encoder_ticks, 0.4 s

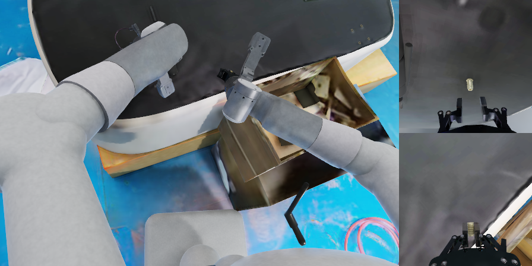R joints 53 12 -76 -76 96 -3 -76, 581 -56 848, 73 -20 -66, -36 -92 -12, 9. L joints -78 22 104 -54 40 3 -57, 659 258 849, 56 34 -76, -61 79 -9, 28. Camera 154 193 1486, 33 -19 -92, -8 -98 17
2650,2181,1185,1185,3138,2011,1184,9,1160,2296,3233,1439,2503,2083,1398,28

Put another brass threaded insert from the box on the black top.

2640,2078,1164,1330,3112,1978,1244,0,1160,2296,3233,1439,2503,2083,1398,28
